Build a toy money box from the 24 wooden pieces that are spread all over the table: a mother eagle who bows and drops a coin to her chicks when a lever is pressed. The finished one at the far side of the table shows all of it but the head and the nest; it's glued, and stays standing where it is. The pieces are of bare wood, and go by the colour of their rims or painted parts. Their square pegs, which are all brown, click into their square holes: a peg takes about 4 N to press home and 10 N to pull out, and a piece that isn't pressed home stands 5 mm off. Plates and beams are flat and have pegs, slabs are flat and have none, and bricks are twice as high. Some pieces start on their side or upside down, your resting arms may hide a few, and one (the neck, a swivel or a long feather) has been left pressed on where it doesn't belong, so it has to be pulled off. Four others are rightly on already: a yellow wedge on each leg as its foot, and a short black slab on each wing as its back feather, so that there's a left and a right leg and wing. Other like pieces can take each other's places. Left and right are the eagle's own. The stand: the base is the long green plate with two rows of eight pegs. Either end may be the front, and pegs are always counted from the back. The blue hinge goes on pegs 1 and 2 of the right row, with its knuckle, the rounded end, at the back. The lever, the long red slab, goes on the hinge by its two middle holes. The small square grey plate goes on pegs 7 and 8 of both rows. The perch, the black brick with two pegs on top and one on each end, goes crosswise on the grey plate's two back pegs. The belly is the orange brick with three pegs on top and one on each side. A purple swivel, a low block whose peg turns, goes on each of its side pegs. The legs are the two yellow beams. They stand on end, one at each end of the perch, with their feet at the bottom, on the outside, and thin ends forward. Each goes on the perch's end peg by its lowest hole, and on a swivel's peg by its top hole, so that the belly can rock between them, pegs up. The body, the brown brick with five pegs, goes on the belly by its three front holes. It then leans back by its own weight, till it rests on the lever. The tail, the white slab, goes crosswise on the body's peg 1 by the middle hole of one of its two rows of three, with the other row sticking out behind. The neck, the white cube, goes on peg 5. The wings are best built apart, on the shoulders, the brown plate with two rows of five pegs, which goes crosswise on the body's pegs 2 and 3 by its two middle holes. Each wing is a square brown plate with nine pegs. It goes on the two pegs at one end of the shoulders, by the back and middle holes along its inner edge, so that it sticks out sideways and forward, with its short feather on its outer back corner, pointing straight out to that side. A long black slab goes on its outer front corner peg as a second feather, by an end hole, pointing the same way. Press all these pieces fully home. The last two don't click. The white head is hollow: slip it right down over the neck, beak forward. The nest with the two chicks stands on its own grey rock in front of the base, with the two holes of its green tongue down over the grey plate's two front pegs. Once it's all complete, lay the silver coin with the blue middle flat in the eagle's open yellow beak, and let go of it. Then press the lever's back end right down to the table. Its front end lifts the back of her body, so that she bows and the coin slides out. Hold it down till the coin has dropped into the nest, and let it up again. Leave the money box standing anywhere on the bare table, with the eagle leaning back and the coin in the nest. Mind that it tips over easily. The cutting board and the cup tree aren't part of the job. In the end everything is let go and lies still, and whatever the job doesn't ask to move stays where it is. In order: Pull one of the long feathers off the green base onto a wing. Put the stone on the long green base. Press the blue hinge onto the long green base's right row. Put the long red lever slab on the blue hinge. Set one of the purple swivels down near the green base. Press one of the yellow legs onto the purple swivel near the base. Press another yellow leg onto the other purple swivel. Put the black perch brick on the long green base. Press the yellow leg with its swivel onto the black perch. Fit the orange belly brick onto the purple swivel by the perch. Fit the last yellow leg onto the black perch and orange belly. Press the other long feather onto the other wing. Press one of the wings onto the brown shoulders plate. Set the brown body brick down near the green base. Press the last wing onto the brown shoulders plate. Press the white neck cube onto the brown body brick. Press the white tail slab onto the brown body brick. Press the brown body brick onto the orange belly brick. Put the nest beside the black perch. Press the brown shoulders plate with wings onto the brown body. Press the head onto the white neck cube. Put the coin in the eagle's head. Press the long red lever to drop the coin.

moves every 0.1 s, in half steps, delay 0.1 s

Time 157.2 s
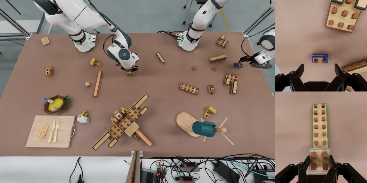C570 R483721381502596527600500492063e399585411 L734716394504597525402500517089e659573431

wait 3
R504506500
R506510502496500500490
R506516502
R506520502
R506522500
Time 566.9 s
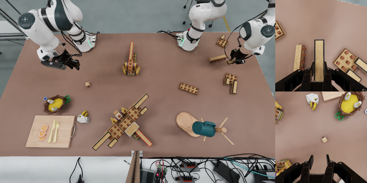C570 R393666353500600500402500521043e370563465 L703707393522597511532503405031e642564459

L549486565494486498490
L539486554494490498490
L539486558494490498490
L539486562494488498490
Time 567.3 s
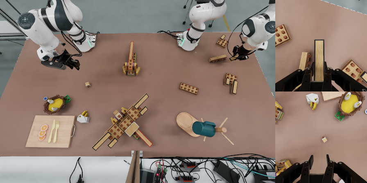C570 R393666353500600500402500521043e370563465 L711707402522597513540503409031e642564461

L542486570494486498490
L533488558494490498490
L531488562494490498490
L531488564494488498490
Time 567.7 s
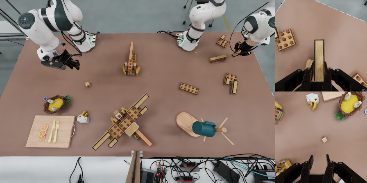C570 R393666353500600500402500521043e370563465 L718707412521597515549503413031e642564464

L534486572494486498490
L527486557494490498490
L527488561494490498490e484504541
L527488565494490498490
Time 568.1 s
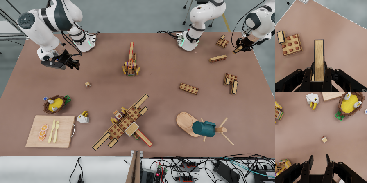C570 R393666353500600500402500521043e370563465 L724706423520597516556502417031e642564466

L530490576494486498490
L523490561494490498490
L523492563494490498490
L525494563494488496490
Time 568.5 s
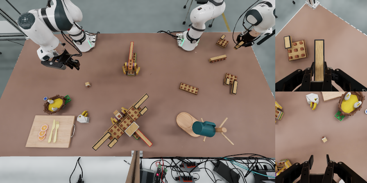C570 R393666353500600500402500521043e370563465 L728706435518597518563503423031e641564468

L528496572496486496490
L523498557496490496490
L523502559496492496490
L521506555496492496490
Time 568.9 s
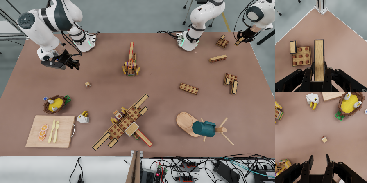C570 R393666353500600500402500521043e370563465 L732705445516597519570502429031e641565470

L521510553498492496490
L521512549498492496490
L518512537
L515516527500498496490
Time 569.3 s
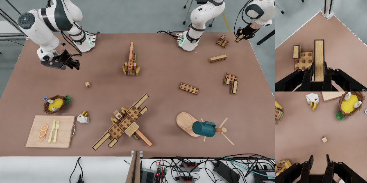C570 R393666353500600500402500521043e370563465 L735706454516597519575501433031e641565470

L511518519500498498490
L509520514
L507520512
L507518510500500498490
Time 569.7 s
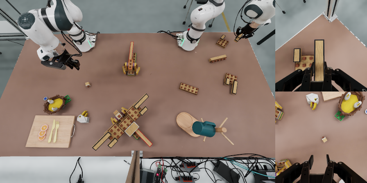C570 R393666353500600500402500521043e370563465 L736708458516597520576501435031e643565468

L508518506
L508516504498498498490
L506514500
L504510496
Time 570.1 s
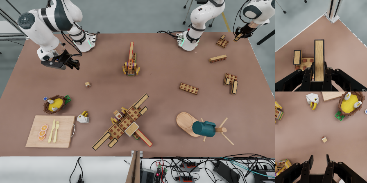C570 R393666353500600500402500521043e370563465 L737710461516597521577501437031e645565464

L504506492
L503504488
L503502488
L503502488
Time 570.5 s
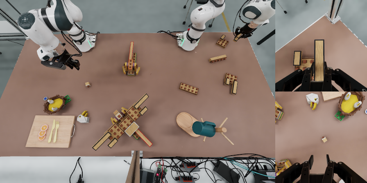C570 R393666353500600500402500521043e370563465 L737710461516596521578501437031e646565462

L501504490
L498504492
L498504496
L496502498
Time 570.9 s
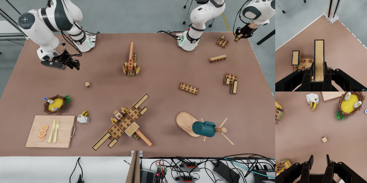C570 R393666353500600500402500521043e370563465 L738710460517597520577500436031e646565462

L496502500
L496502500
L496502500
L496502500
L496502500
L496502500
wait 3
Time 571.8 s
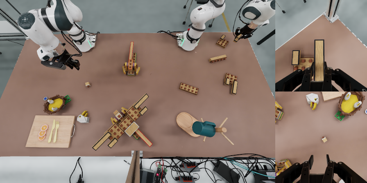C570 R393666353500600500402500521043e370563465 L737711460517597520577500436031e646565462

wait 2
L497512516
L494524534
L492536548
L489544558
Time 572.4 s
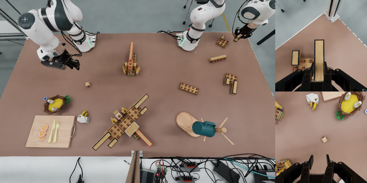C570 R393666353500600500402500521043e370563465 L737712461517597518577498436031e647565460

L494534546506500500490
L494532544508500500490
L496530536508500500490
L496528530
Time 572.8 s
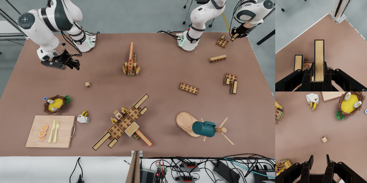C570 R393666353500600500402500521043e370563465 L736717468517597518578498437031e652566451

L495522524
L495520522
L495516516
L495516514
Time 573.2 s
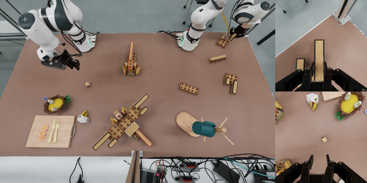C570 R393666353500600500402500521043e370563465 L735720472517596521578500437031e655568447

L496512508
L496514504
L498516498
L498518496
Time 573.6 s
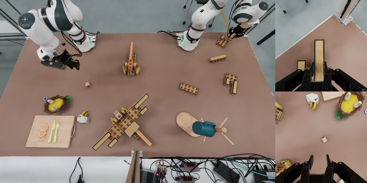C570 R393666353500600500402500521043e370563465 L735721474517596521578500437031e657569446

L498520496
L498516498
L498510500
L498506498
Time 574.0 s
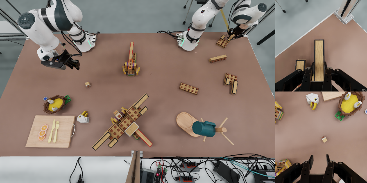C570 R393666353500600500402500521043e370563465 L735723474517596520578500437031e659570445

hold
L500502496
L500502496
hold
hold
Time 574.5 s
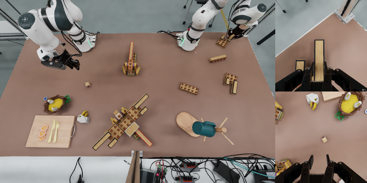C570 R393666353500600500402500521043e370563465 L735724474517596521577500437031e660570444

hold
hold
hold
L500502500
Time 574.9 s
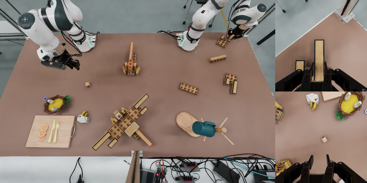C570 R393666353500600500402500521043e370563465 L734724474517596520577500436031e660570445

L500504498
L500506500
L500508500
L500506502
L500504502
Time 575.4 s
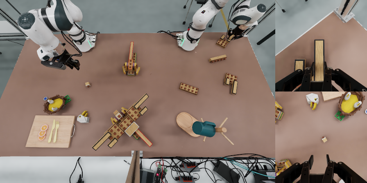C570 R393666353500600500402500521043e370563465 L735725473517597520577500436031e661570445

L500504502
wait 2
L500504502
L500504502
L500506502
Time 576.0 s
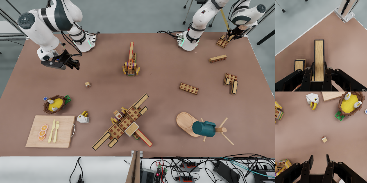C570 R393666353500600500402500521043e370563465 L734725473517597520577500436031e661571444

L502506502
L500506502
L500506502
L498506502
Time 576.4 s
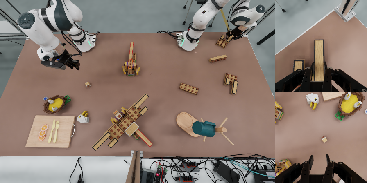C570 R393666353500600500402500521043e370563465 L734726473517597520577500437031e662571444

L494508502
L494508502
L494506502
L494506502
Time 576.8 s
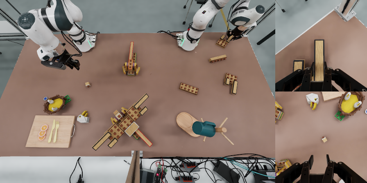C570 R393666353500600500402500521043e370563465 L734727473517596520577500436031e663571444

L494504502
L494504502
L494504502
L494504502
L494504502
L494504502
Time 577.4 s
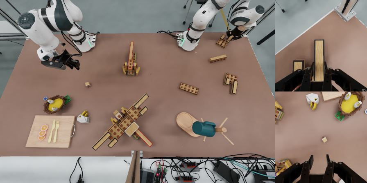C570 R393666353500600500402500521043e370563465 L734727473517596520577500436031e663572443

L494504502
L494502502
L500506502
L504510500
L502510500
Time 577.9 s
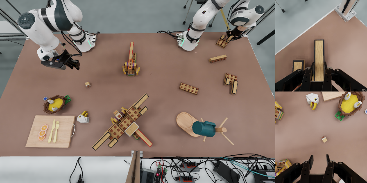C570 R393666353500600500402500521043e370563465 L734727473517596520577500437031e663572443

L504508500502502500490
L500508498506502500490
L500510498508502498490
L498512498508502498490
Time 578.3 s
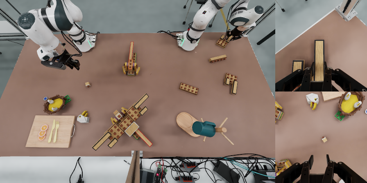C570 R393666353500600500402500521043e370563465 L734728474518596520577499437031e664572443

L496514500510500497490
L496514500508500498490
L496514500508498500490
L496514500506498500490
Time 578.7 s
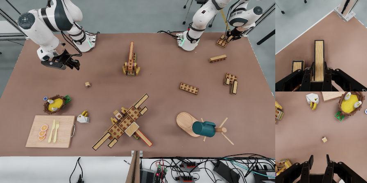C570 R393666353500600500402500521043e370563465 L734728474520596521576499436031e664573441

L496514498506498502490
L496514498506498502490
L496512498506498502490
L496512498506498502490
L496512498506498502490
L496510498
L498506500502498500490
L500502500
L500500500500500500490
L500500500500500500522
L500500500500500500522
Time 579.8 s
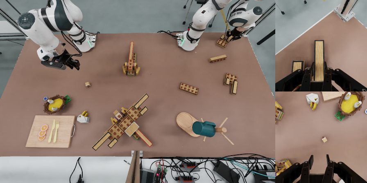C570 R393666353500600500402500521043e370563465 L734728474520596522576499435031e665573441

L500500500500500500522
L502498500500500500514
L508494496
L510492493
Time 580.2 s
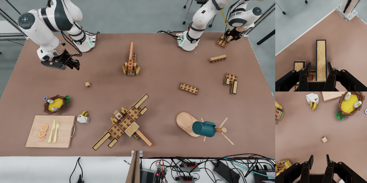C570 R393666353500600500402500521043e370563465 L733729475519596522576500436053e665573440

L510492493
L510492493
L508492494
L508492496
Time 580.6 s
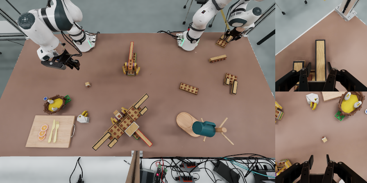C570 R393666353500600500402500521043e370563465 L734728474520596522576499435052e665573440

L504494496
L500494498
L496492498
L494488498
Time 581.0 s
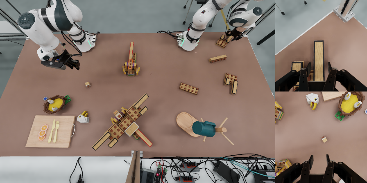C570 R393666353500600500402500521043e370563465 L735728474520595522576499435052e665573440

L492478494
L487468489
L481458481
L475450475
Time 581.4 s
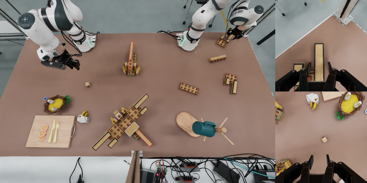C570 R393666353500600500402500521043e370563465 L736724475521595523576499435052e662571441

L470446468
L468446466494500504500
L472464468492500504500
L477480471492500504500e455484526
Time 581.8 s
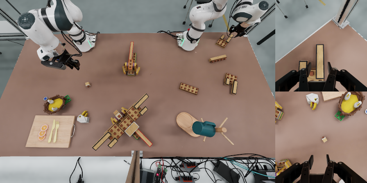C570 R393666353500600500402500521043e370563465 L734717474521595524576500435052e652567442

L485494475494502502500
L495500482
L501498490
L506496494
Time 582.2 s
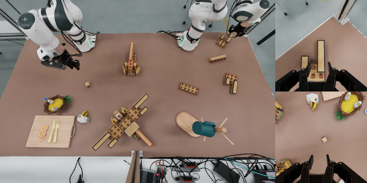C570 R393666353500600500402500521043e370563465 L731715472519596522577500436052e647565445

L508494494
L508496492
L508496494
L508496496
